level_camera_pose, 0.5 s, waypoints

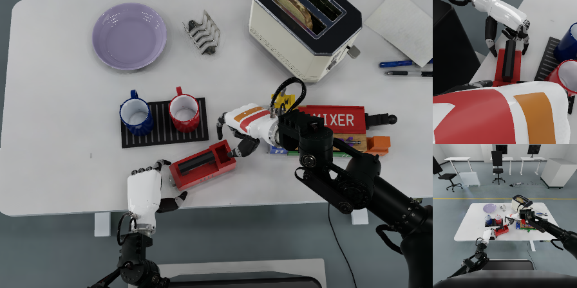R 18 925 248, -59 74 -33, -50 0 87, 33, tips -51 105 196, -57 159 213, -55 106 159, -75 108 152, -96 111 146. L -99 1048 199, 73 48 48, -46 -17 87, 72, tips 32 91 188, 35 192 196, 42 129 142, 58 138 132, 77 146 123. Camera 1075, 0 97 26, 100 0 0
R504731312441574467450500587033t500500500i500500500m500500500r500500500l500500500 L475762300573548548454483587072t500500500i500500500m500500500r500500500l500500500

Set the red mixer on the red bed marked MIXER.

R498737309433567469458500591039 L459756300577538552448489585083t500499500i500501500
